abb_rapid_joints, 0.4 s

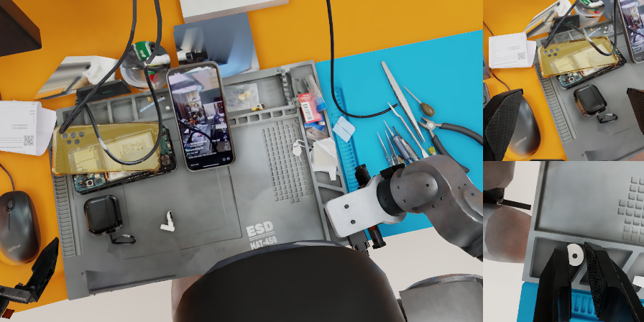R joints 12 -60 12 -40 -4 19 68, 106 -125 34, -9 54 -84, 99 15 -1, 13. L joints 22 39 72 -48 -19 71 -81, 162 273 173, 74 -33 -59, -38 -92 4, 82. Camera 104 18 698, 17 -4 -98, -21 -98 0
T_ROB_R: MoveAbsJ [12.0,-60.2,11.7,-40.0,-3.8,18.6,67.6], vmax, fine, tool0;
T_ROB_R: g_MoveTo 12.5;
T_ROB_L: MoveAbsJ [22.2,38.5,71.8,-48.5,-18.6,71.3,-80.8], vmax, fine, tool0;
T_ROB_L: g_MoveTo 82.2;

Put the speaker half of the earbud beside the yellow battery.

T_ROB_R: MoveAbsJ [11.1,-60.2,12.8,-37.7,-4.6,17.0,67.4], vmax, fine, tool0;
T_ROB_R: g_MoveTo 8.4;
